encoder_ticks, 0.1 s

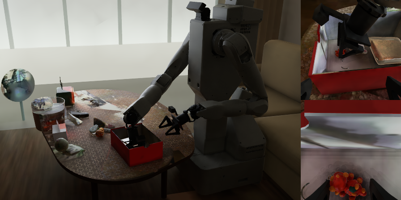R joints -44 8 56 43 20 -23 61, 600 277 22, -6 48 -87, 99 14 0, 47. L joints -31 3 2 -125 4 27 0, 438 248 138, 92 2 -40, 2 -100 1, 89. Camera 1034 1712 892, -31 -89 -34, -94 33 0
1550,2142,2685,2536,2276,1782,2737,47,1690,2079,2074,621,2092,2357,2046,89

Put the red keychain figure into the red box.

1536,2137,2717,2530,2235,1780,2724,59,1690,2079,2074,621,2092,2357,2046,89
